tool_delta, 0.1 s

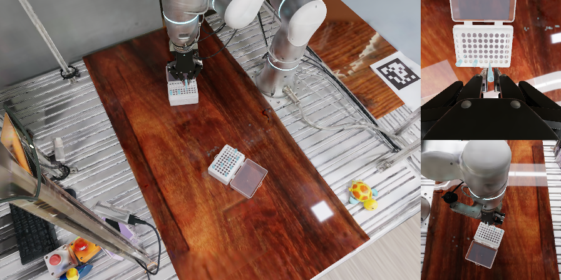R -71 871 686, 0 100 1, 99 0 15, 9. Camera 1001, 2 89 45, 100 -2 0

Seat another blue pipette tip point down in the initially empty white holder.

R500502502500500500491
